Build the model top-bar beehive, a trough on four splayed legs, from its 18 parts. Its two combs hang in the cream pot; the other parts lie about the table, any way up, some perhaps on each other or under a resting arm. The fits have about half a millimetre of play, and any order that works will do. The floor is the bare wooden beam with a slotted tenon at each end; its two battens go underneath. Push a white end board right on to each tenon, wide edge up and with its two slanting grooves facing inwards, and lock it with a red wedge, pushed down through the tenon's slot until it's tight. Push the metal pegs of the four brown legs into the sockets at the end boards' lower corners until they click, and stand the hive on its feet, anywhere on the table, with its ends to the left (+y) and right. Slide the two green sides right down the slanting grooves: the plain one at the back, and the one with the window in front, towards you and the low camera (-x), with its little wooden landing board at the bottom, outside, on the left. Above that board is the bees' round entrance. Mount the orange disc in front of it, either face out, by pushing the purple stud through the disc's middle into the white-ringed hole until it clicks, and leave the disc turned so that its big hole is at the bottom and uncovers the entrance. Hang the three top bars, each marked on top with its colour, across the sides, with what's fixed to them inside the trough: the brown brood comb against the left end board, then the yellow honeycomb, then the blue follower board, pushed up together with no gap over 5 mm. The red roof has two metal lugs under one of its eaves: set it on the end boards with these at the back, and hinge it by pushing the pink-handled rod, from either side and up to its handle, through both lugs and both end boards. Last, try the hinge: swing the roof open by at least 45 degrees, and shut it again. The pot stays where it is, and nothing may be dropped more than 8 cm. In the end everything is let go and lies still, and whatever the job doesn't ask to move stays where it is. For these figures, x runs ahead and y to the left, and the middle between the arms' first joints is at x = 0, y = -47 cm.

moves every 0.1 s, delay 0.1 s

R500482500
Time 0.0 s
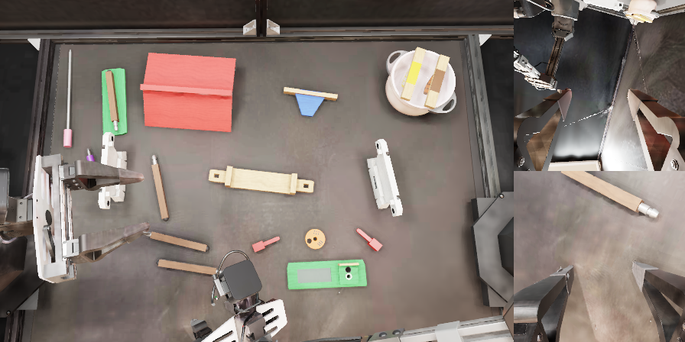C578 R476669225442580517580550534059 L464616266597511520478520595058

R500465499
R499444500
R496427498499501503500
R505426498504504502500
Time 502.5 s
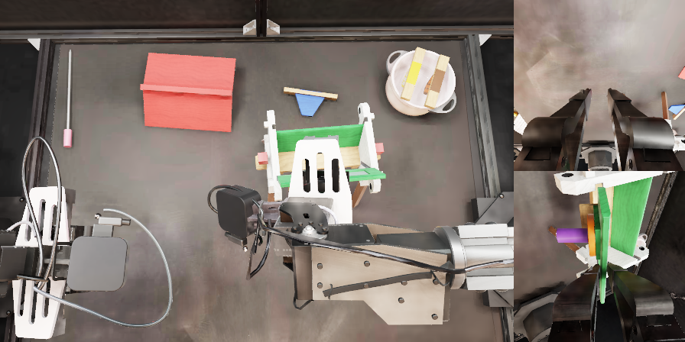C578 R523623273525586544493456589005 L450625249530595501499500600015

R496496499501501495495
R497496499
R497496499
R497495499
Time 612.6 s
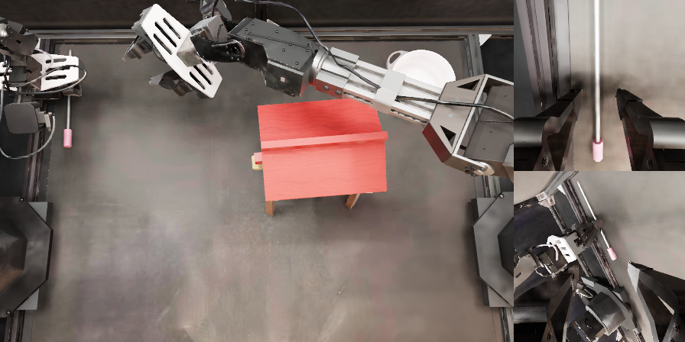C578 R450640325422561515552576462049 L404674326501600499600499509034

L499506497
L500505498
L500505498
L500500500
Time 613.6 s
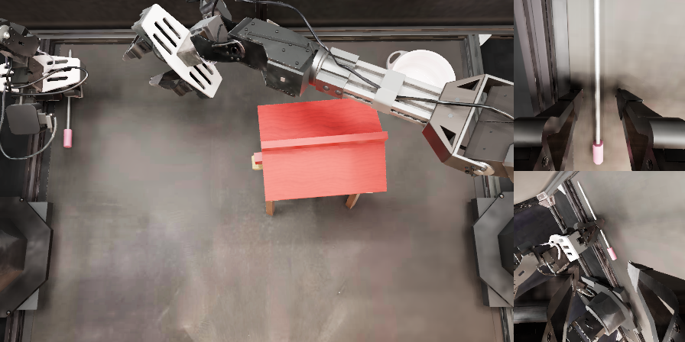C578 R450640325422561515552576462049 L404675326501600498600499509021

L501500500500500500479
hold
hold
R501502501
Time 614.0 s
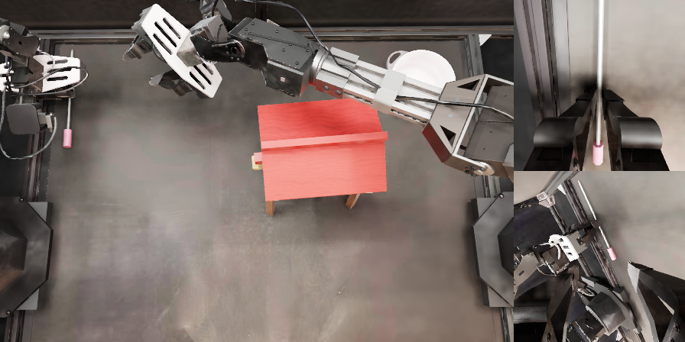C578 R450640325422561515552576462049 L404675326501600498600500509004

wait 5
R499491489497501499484
R498481479494501499484
R497479479495500500490
R501473477491501500500
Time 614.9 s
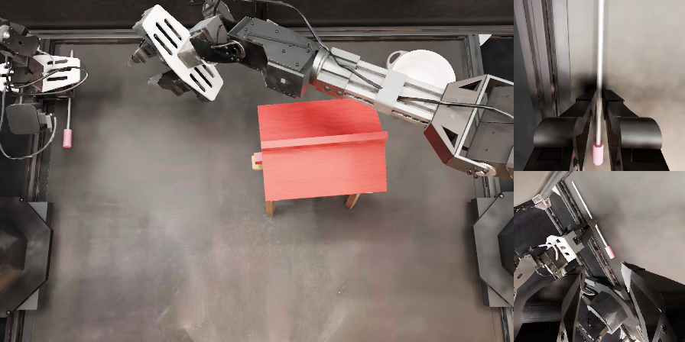C578 R450640323424563514553573457035 L404675326501600498600500509004

R508471478485504499500
R514471483482506499500
R518476487481506499500
R521482492481507498500
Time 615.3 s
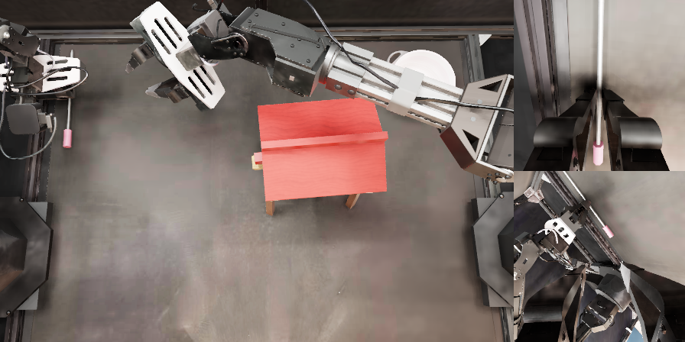C578 R454632315426567505551561440034 L404675326501600498600500509004

R524486497480508498500
R525487498480508497500
R524489497479508497500
R524489497479508498500
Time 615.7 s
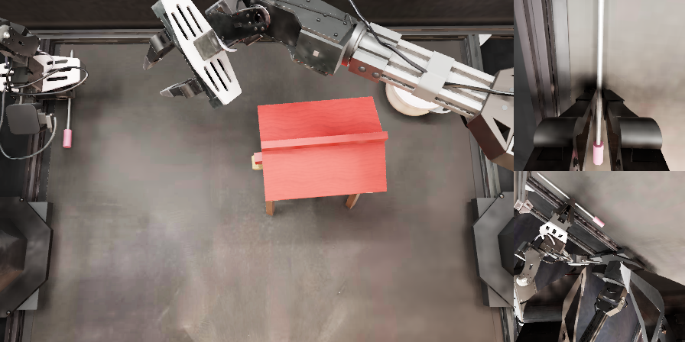C578 R462629315429570495546542422034 L404675326501600498600500509004

R523490495479508498500
R523489496480508497500
R523490496480508497500
R524490496479508497500
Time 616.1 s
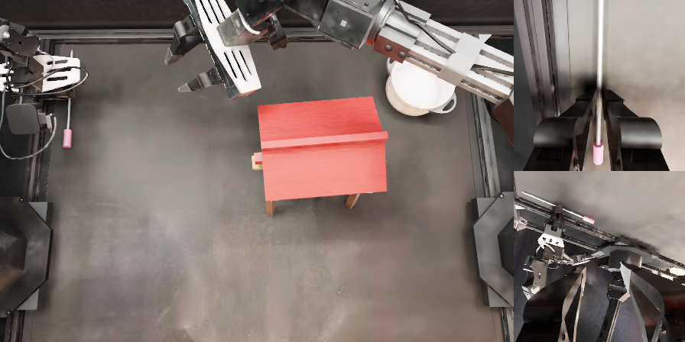C578 R469627315431571487540522411034 L404675326501600498600500509004

R523491495479508497500
R524492496479508497500
R524491496479508497500
R523491495478508497500
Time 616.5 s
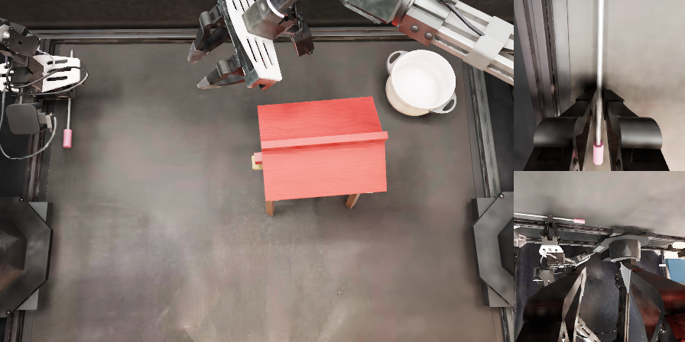C578 R478624315432569476530495405034 L404675326501600498600500509004

R523491496478508497500
R523491495478508497500
R524491495479508498500
R523492496479508498500 L502485500
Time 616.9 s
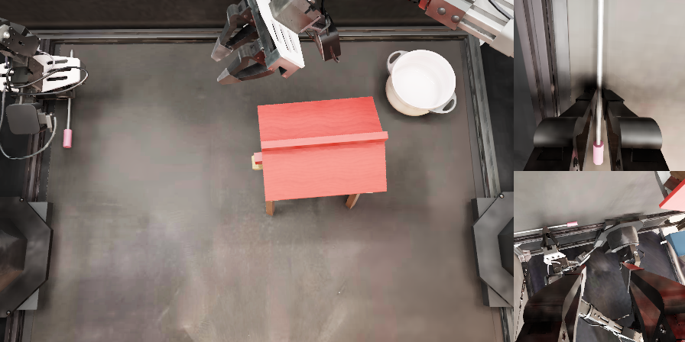C578 R487622315431564466519471406034 L404675326501600498600500509004

R522493496479508497500 L504470500501499499497
R515495495484506498500 L504472501
R512495495486505498500 L517478501501495498497
R512495494485505498500 L530484499500491498497
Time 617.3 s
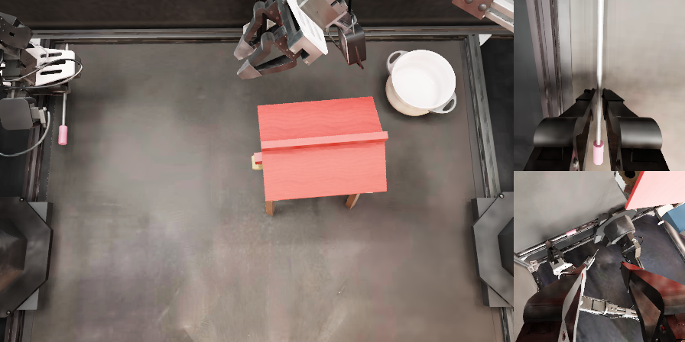C578 R493620315430560461510454412034 L406668326501600498599499512004

R514495495484505498500 L538484498500490497497
R515495497484505498500 L541486498500490496497
R516495498484506498500 L541488499499489496497
R515495497484506498500 L540490499499489497497
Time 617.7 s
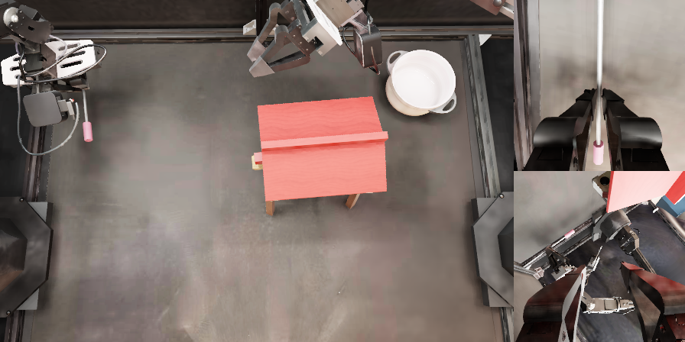C578 R498619314429555456504440420034 L420663326505600498596496526004

R515495495484506498500 L541491498498489497497
R516495496484506498500 L542491498499489497497
R515494496484505498500 L541492497499489497497
R515495497483505498500 L541491498499489496497
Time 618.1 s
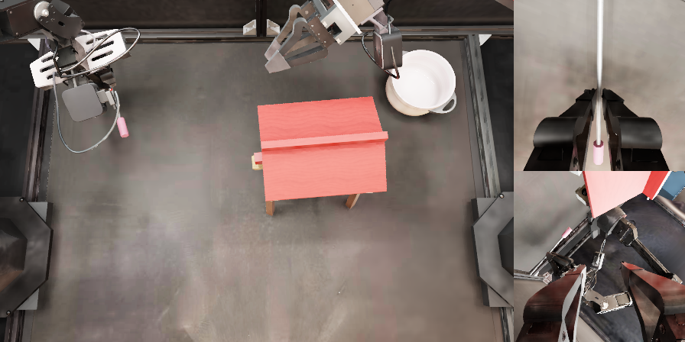C578 R504617314427549453497428430034 L434660325508600498591493540004

R515496497483506498500 L542491498499489496497
R515496497483506497500 L541491499499489496497
R515495496483505498500 L542490499499489496497
R515496496483505498500 L542490498499489496497
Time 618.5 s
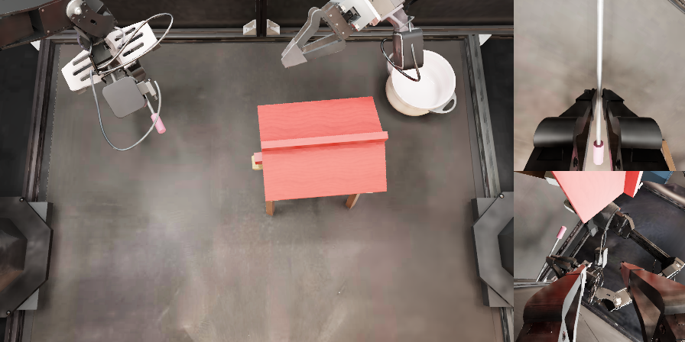C578 R509615313425543450490418444034 L448657324512599498585491553004

R515496497483506498500 L542489499499489496497
R515496497483506498500 L542490499499489496497
R515497497482506498500 L544489499499489496497
R514497497482505498500 L543489499499489496497
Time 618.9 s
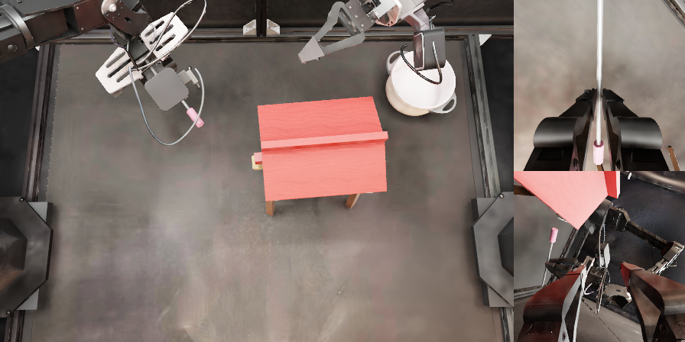C578 R514614313422537449485411457034 L460655324515599498577489563004

R515498498483505498500 L543488498499489496497
R515500498482505497500 L544487499500489495497
R515500499483506497500 L543488499500489495497
R516506500481506498500 L544487499500489495497
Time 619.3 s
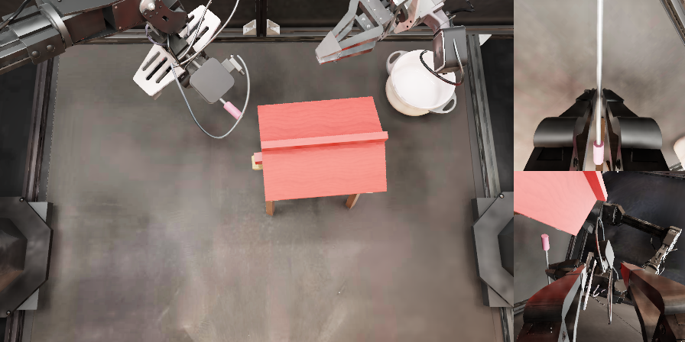C578 R519613313420531449480406473034 L474652323519598499566488574004

R517513502480507498500 L544487499500489495497
R514514502483506498500 L536488499500492496497
R510523505487504498500 L529489499500494496497
R506534507489503498500 L525490501500494497497
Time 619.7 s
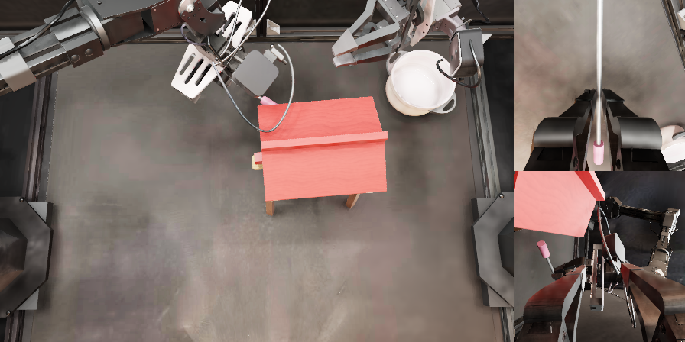C578 R525617314417525451476403490034 L488650322522598501556487582004

R505540508489503498500 L523489502500494497497
R503538507492502498500 L521490500501495497497
R500534506494501499500 L517490500501496497497
R499529505495500499500 L514491500501497497497
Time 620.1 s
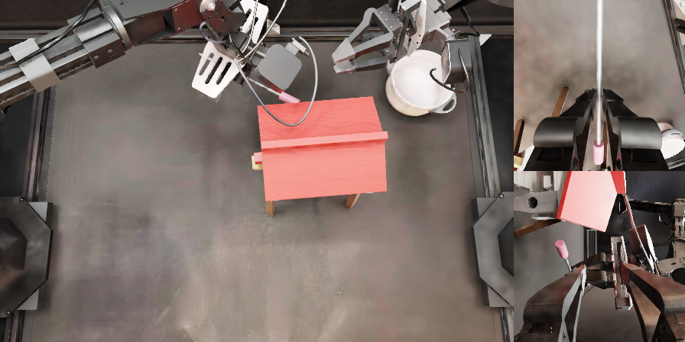C578 R527628317416524452475403495034 L495649322523597502550487586004

R499525504495500499500 L512490501501498497497
R499517502496500499500 L509491501501499497497
R499514503496500500500 L507491501501499497497
R499514502496500500500 L506492501
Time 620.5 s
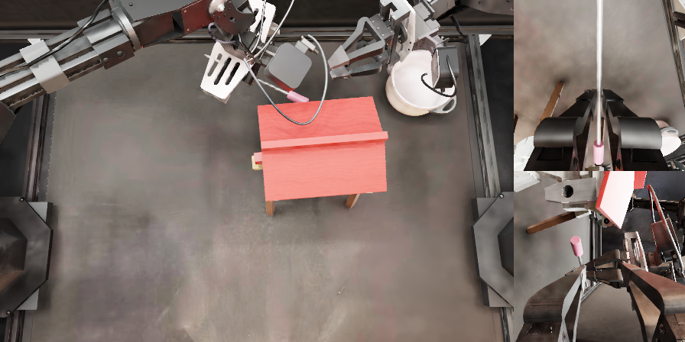C578 R526633318416525451474403495034 L496648322523597502548487587004

R500514503496500500500 L505493501
R499513503497500499500 L505492501
R499513503497500499500 L504492502
R499513503497501500500 L503494501
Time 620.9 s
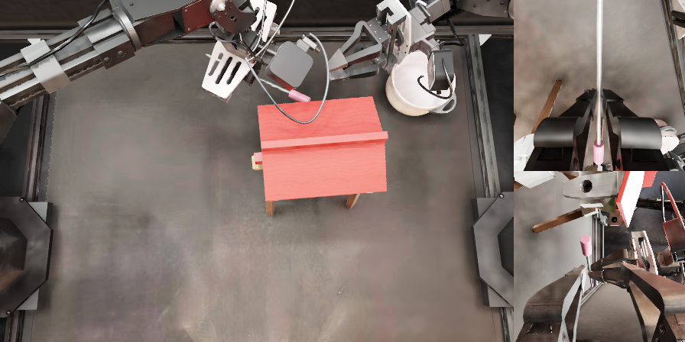C578 R526637318417525451474404495034 L497648323524597502548486587004

R499511502496500500500 L502495500
R499507501496500500500 L502494500
R499505501496500500500 L501496500
R499504501496500500500 L500495500
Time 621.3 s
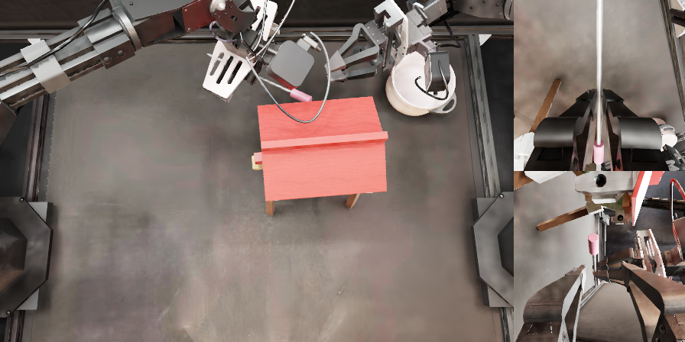C578 R526638319416525451474404495034 L498648323525597503548486587004

R499504500496500500500 L500496499
R499504500496500500500 L500497500
R499503500497500500500 L500496500
L499498501
hold
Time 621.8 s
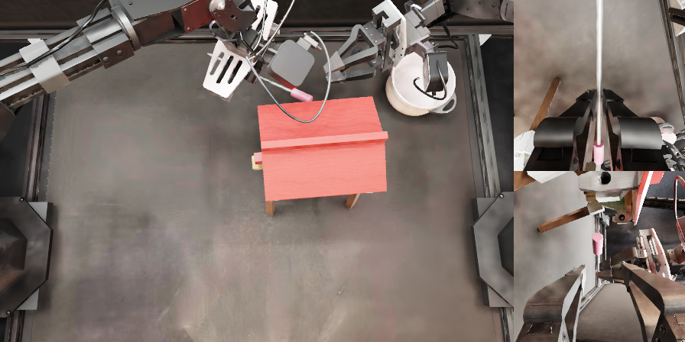C578 R526639319417524450474404497034 L498647323525597503547485587004

hold
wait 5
R495501496
R489504494500501500500
R484506490
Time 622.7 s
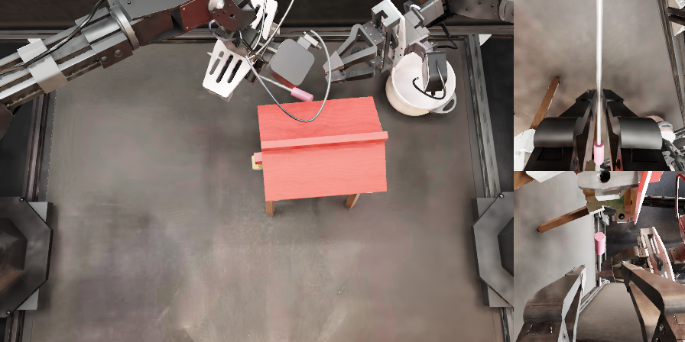C578 R525639319416524451474403498034 L498647323526597503547485587004

R483506487500501499500
R488505488
R491505490
R491503491
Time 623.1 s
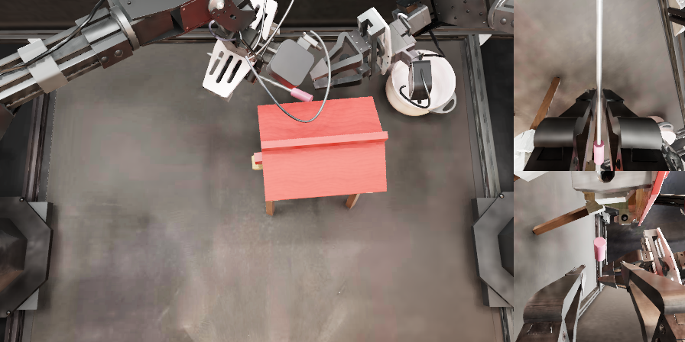C578 R520641317415524453473404498034 L498647323525597503547485587004

R491503491
R493503492
R493505491
R493504492
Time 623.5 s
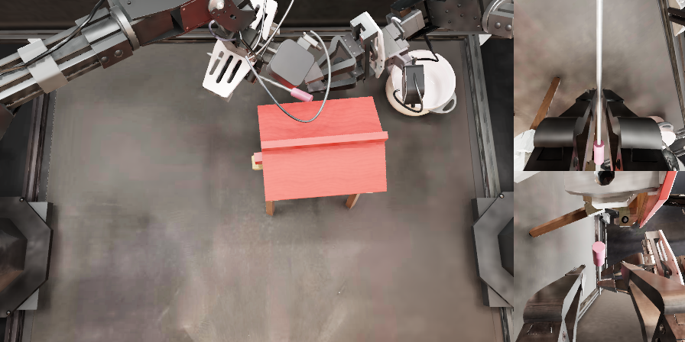C578 R518641315415524453473404498034 L498647323525597503547485587004

R493505491
R494503492
R497503494
R498503494
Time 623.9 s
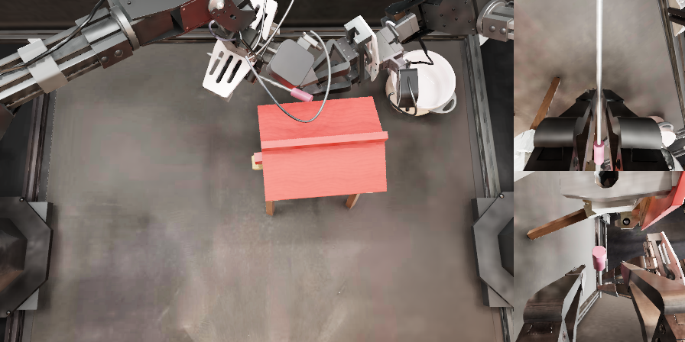C578 R516642314415524453473404498034 L498647323525597503547485587004

R499503496
R499503495
R499504495
R499502496
R499501497
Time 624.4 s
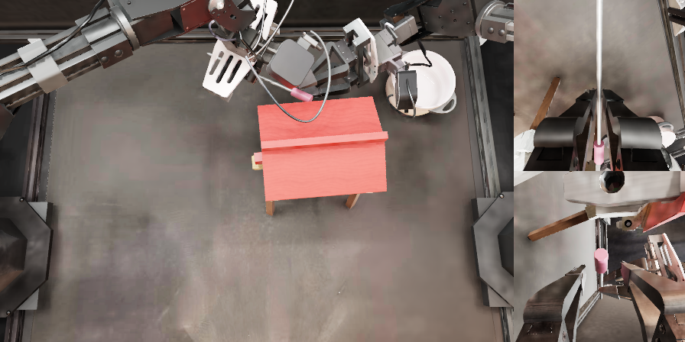C578 R516642313416524452473404498034 L498647323525597503547485587004

hold
hold
hold
hold
R500500501501500501466
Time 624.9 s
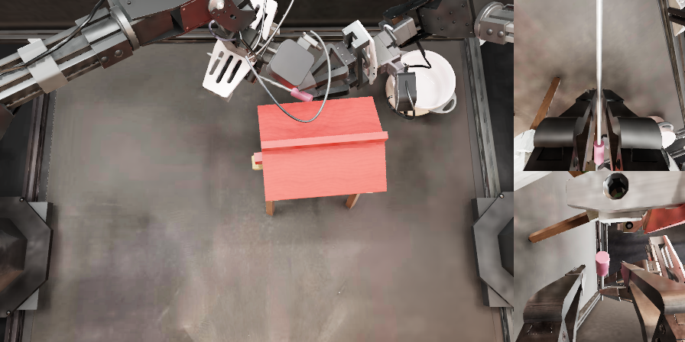C578 R516642313416524452473404498034 L498647323525597503547485587004

R500500499500499500466
R501500500500500500479
R500500500500500500488
R500500500500500500488
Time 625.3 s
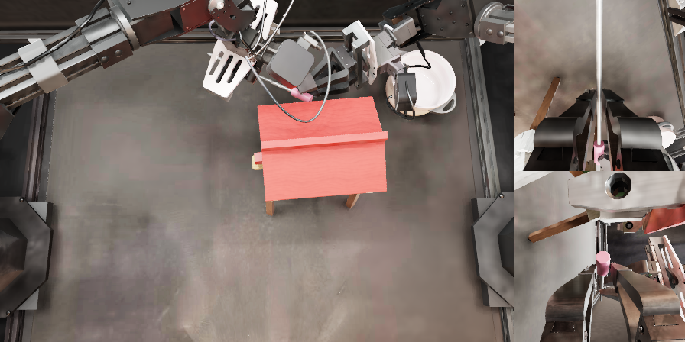C578 R516642313416524452474404498012 L498647323525597503547485587004

R501500500500500500488
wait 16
L501499499500500500518
L500499500500500500518
L500500500500500500513
hold
hold
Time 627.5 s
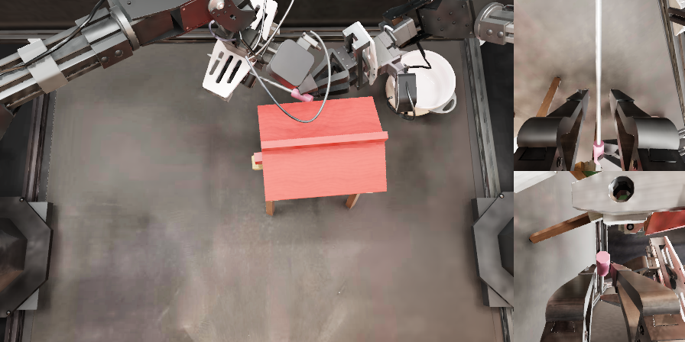C578 R516643313416525452473404497012 L498647323525597503547485587020

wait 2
L499492500
L496486500
L495476499
L493469500
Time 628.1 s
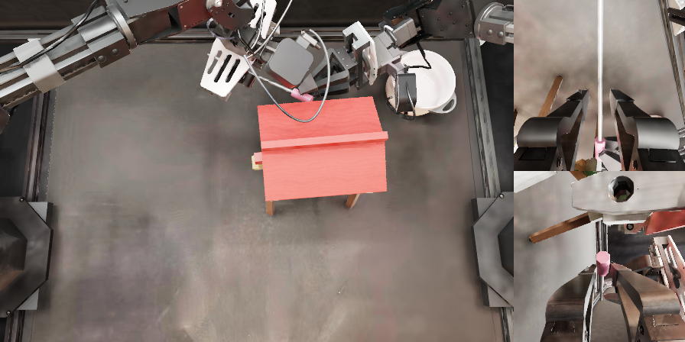C578 R516643313416525452473404497012 L497643322525597503548485587020

R499498501 L495476501
L497488501
L499497501
L499499502
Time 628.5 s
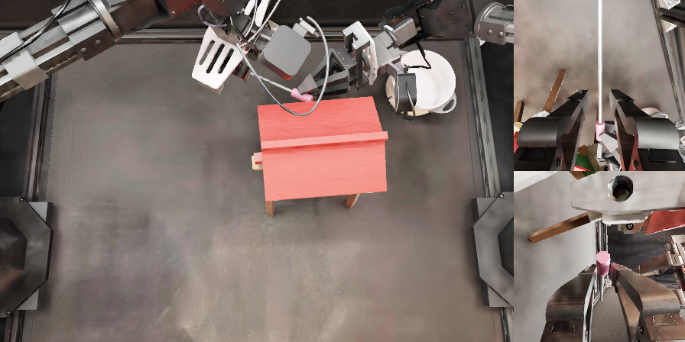C578 R516643313416524452474404498012 L496638322525597503548485586020

L499499502
L500498502
L500499502
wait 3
R515499505505499501490 L497488496499500499500
R529499508510497501490 L495476493497499497500
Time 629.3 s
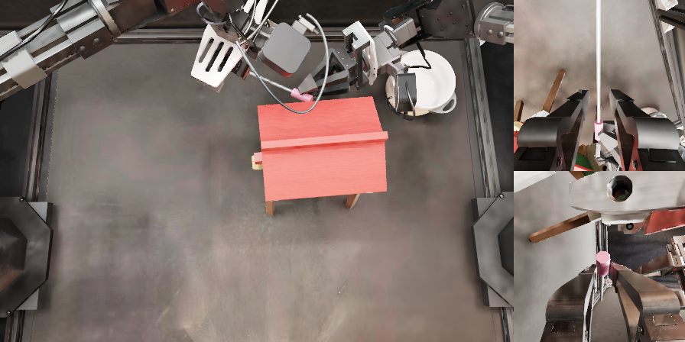C578 R517643313416525452474404496012 L495637322526597503548485587020

R530498508509498501490 L495474493498499496500
R534497506510498501490 L497476488496498494500
R537499503511496501490 L498478481494498491500
R542499503513496501490 L498481476492498490500
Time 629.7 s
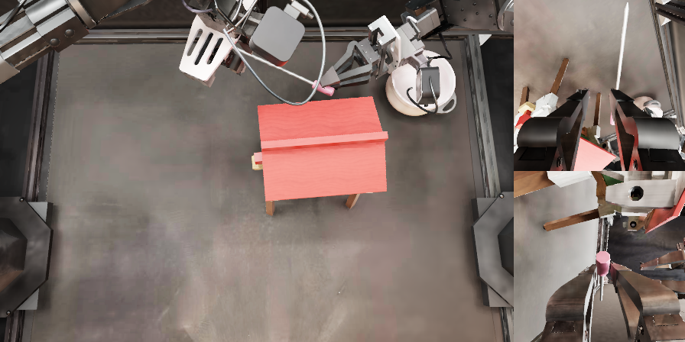C578 R526642316417529453475404485012 L494628319531595500545485588020

R545499503512496500490 L498485476491497490500
R545499500512495500490 L498490475490497490500
R545500498512495500490 L497493475490497490500
R545501496511495500490 L498499476491496489480
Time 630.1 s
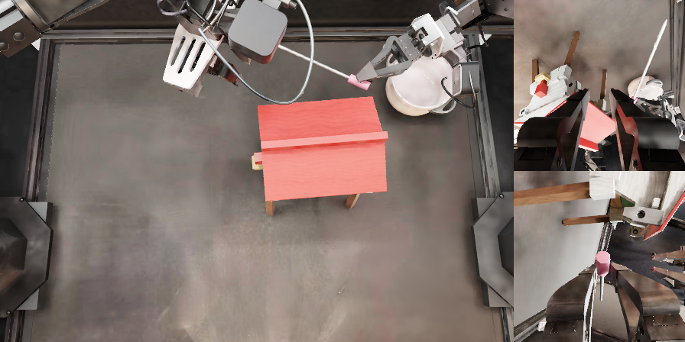C578 R543642319419535454478408468012 L494621310546589492539488591020

R545500494511495499490 L498504476491496489480
R544501492510495499490 L499508476491497490491
R544502490509495499490 L499515476491497490500
R544501489509494499490 L499522477491497490500
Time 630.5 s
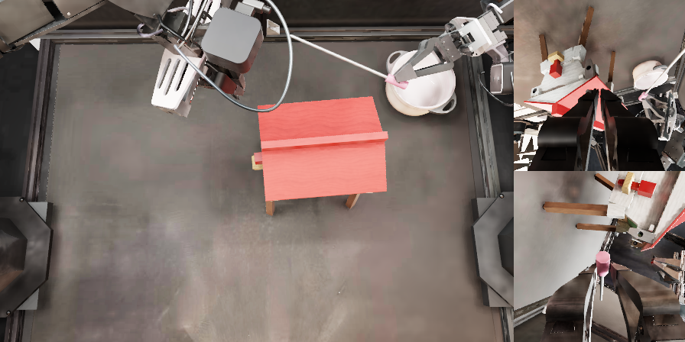C578 R558641318421542455480413455012 L493621302558580486534491594000

R544501488509494499490 L498527478490496491500
R543501486509494499490 L498529481491496492500
R542501483508494499490 L497531483492496493500
R542502482507494499490 L498530484493497493500
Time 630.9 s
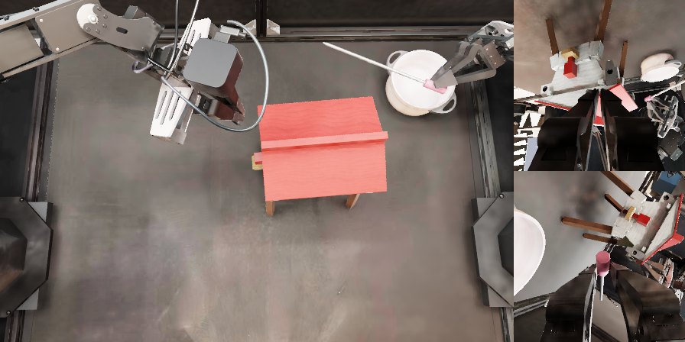C578 R570641316424547455483419444012 L493627296567572483530495595000

R541501480506494499490 L499528486493497495500
R541500478506493499490 L501524488494498497500
R540501477506493499490 L502522490495498498500
R539499475505491498490 L505519493496499499500
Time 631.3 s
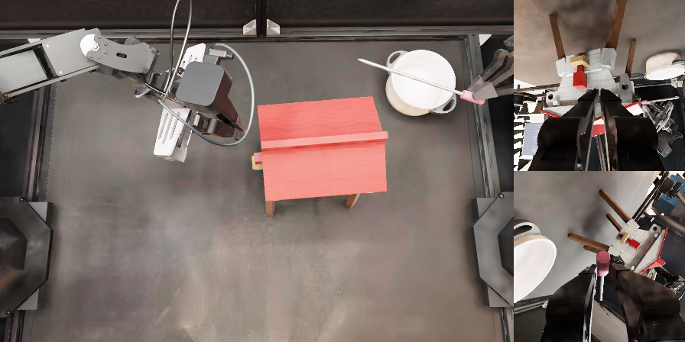C578 R586640310428552455487425435012 L494633293574565482526497596000

R538498474505490498490 L508517494496500501500
R536497473504489498490 L510516495497501502500
R526492483503485496490 L512515495498501502500
R516487492501481494490 L513513494498501502500
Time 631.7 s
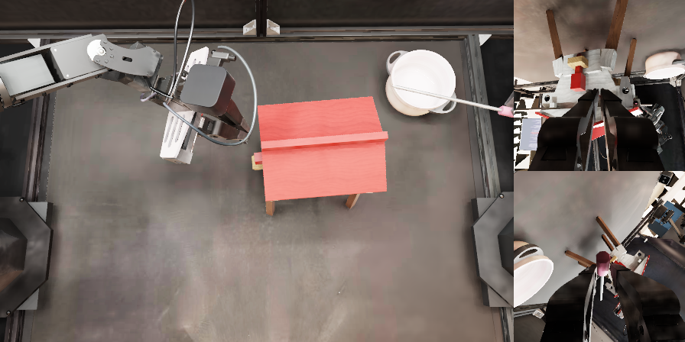C578 R598638303435557450493430429012 L496634293575564482526498597000

R498487504500482495490 L509513495498501502500
R486489510500486496490 L505512496498501502500
R482494512499490496490 L503513495498501503500
R488497508499494497490 L503512495498501503500
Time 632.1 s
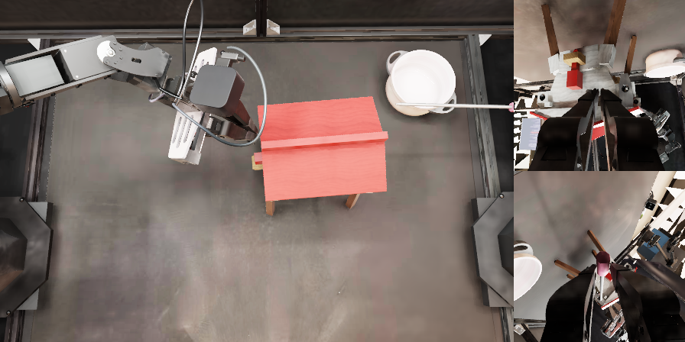C578 R595633306448561440502431428012 L498634293575564482525498597000

R490499506498495498490 L502513495498501502500
R491499506498496498490 L502512495
R489500505499495499490 L501510496
R491500504499496499490 L500508497
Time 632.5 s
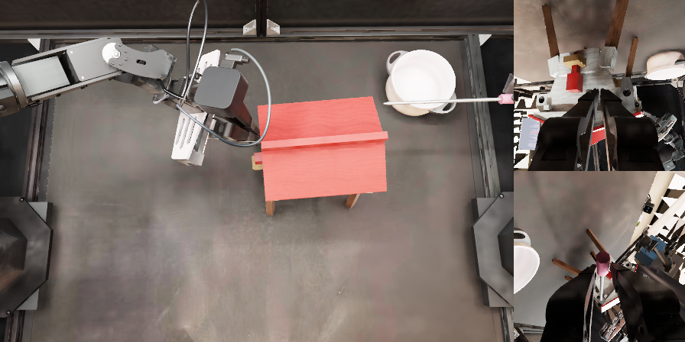C578 R591632308451561438503430428012 L499636292574564481526500597000

R494500503499497499490 L499505498
R496505502 L499503498
R497508501 L499502499
R498510501
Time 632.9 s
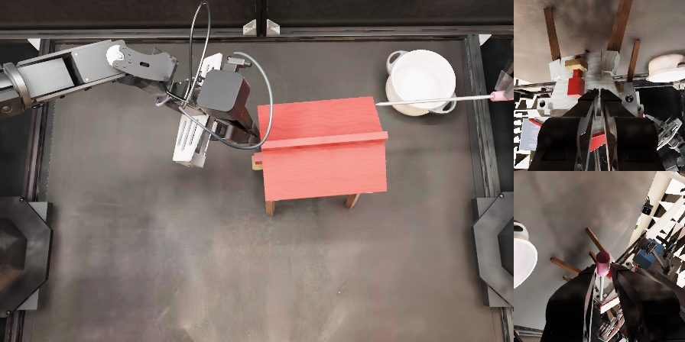C578 R589633309453561437504430429012 L499636292574564480526500597000

R498509501499498499490
R500507499
R500505498
R501504499
